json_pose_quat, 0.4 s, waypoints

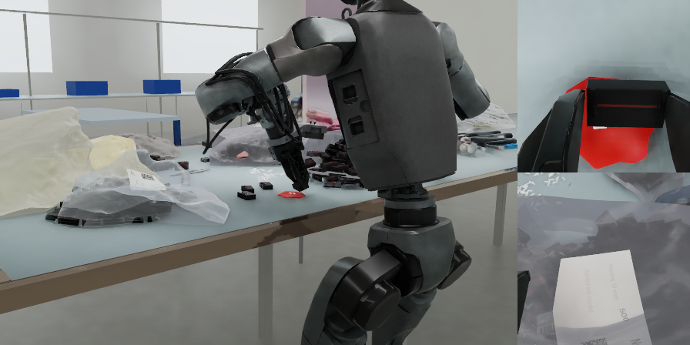R 243 -272 184, 73 33 -60, 40 -92 -2, 82. L 167 29 29, -17 -36 -92, -94 34 4, 37. Camera -640 752 242, 78 -60 -18, -61 -79 0
{"right": {"position": [0.243, -0.272, 0.184], "rotation": [0.102, -0.877, -0.177, -0.436], "gripper": 0.082}, "left": {"position": [0.167, 0.029, 0.029], "rotation": [0.176, 0.566, -0.800, 0.099], "gripper": 0.037}}

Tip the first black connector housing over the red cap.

{"right": {"position": [0.243, -0.272, 0.185], "rotation": [0.101, -0.876, -0.177, -0.436]}, "left": {"position": [0.175, 0.028, 0.034], "rotation": [0.288, 0.561, -0.747, 0.210], "gripper": 0.027}}
